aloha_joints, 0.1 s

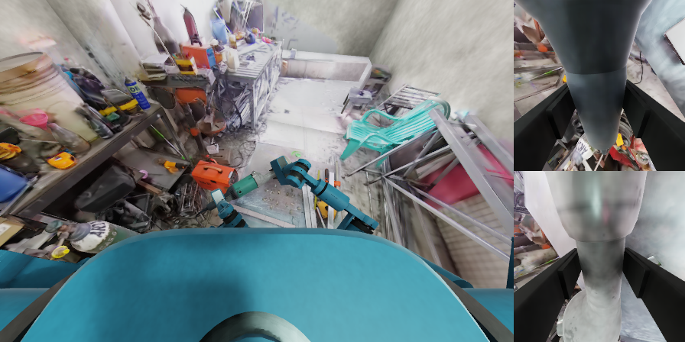R joints 130 -94 36 80 17 -77 -64, 548 -99 63, 45 29 -85, -72 -44 -53, 44. L joints -83 -105 154 -102 51 109 13, 387 198 36, 49 31 -81, -69 -42 -58, 44. Torso joints 360. Base. Camera 63 -1 754, 59 0 -81, 0 -100 0
[-1.457, -1.834, 2.696, -1.775, 0.897, 1.904, 0.220, 0.61, 2.270, -1.641, 0.625, 1.390, 0.303, -1.335, -1.125, 0.60, 0.360, 0.000, 0.000, 0.000]

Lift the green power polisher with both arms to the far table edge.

[-1.470, -1.848, 2.709, -1.806, 0.907, 1.946, 0.249, 0.00, 2.289, -1.643, 0.635, 1.421, 0.313, -1.381, -1.121, 0.00, 0.360, 0.000, 0.000, -0.001]
